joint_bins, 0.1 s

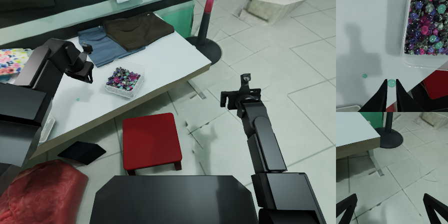R joints -6 8 0 -86 0 1 33, 611 -264 80, 85 -7 -52, 0 -99 14, 99. L joints 40 -28 -20 55 34 -17 -83, 656 358 105, 12 -3 -99, -26 -97 0, 13. Torso joints 255. Base. Camera 219 25 588, 50 0 -86, 0 -100 0

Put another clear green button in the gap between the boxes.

128 128 128 128 128 128 128 253 124 121 131 128 130 125 130 25 128 128 128 128
